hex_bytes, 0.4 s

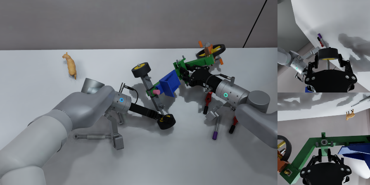R 154 913 531, -70 29 65, -71 -22 -67, 16. L 79 973 385, 85 52 -11, -41 77 49, 55. Camera 1052, 0 90 44, 100 0 0

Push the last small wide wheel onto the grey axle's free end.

800800800800800800FFF7D77FC7DB80080080060D
